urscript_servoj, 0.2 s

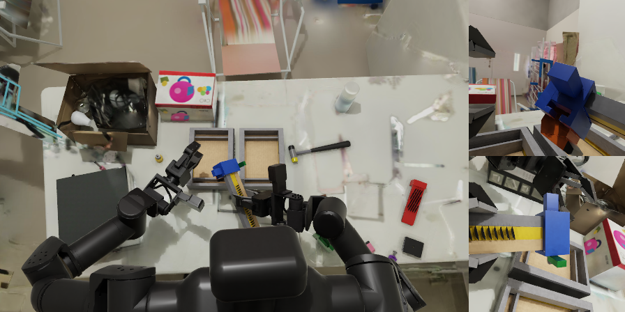R joints 8 -27 22 -129 -76 54 -27, 299 9 176, 39 69 -61, 37 -73 -58, 50. L joints -16 60 -59 -107 -37 8 22, 449 145 197, 80 -59 -9, -13 -2 -99, 58. Camera 36 23 1308, 33 0 -94, -3 -100 -1
servoj([0.1381, -0.4738, 0.3762, -2.2584, -1.3300, 0.9481, -0.4666]) # right
rq_move(136) # right
servoj([-0.2848, 1.0451, -1.0226, -1.8651, -0.6519, 0.1454, 0.3824]) # left
rq_move(116) # left

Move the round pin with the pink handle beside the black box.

servoj([0.0785, -0.4827, 0.4408, -2.2393, -1.2534, 0.9694, -0.4141]) # right
rq_move(234) # right
servoj([-0.3095, 1.1113, -1.0089, -1.8946, -0.6570, 0.1572, 0.3019]) # left
rq_move(197) # left
